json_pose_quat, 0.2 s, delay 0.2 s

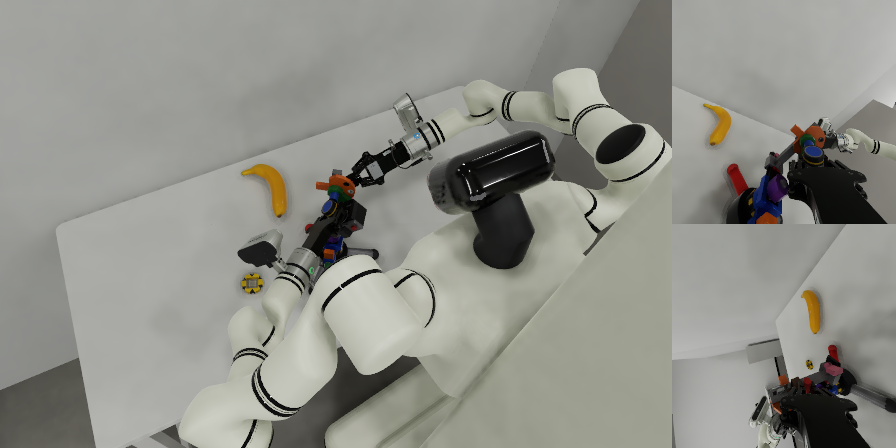R 396 -15 196, 12 92 -37, -28 -32 -90, 14. L 335 67 207, 60 -78 -16, -47 -51 72, 35. Camera -176 348 1035, 48 -27 -83, -49 -87 0
{"right": {"position": [0.396, -0.015, 0.196], "rotation": [0.561, -0.813, 0.152, 0.032], "gripper": 0.014}, "left": {"position": [0.335, 0.067, 0.207], "rotation": [0.494, 0.760, -0.039, 0.421], "gripper": 0.035}}

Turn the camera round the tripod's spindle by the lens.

{"right": {"position": [0.390, -0.011, 0.195], "rotation": [0.560, -0.814, 0.153, 0.034], "gripper": 0.000}, "left": {"gripper": 0.000}}
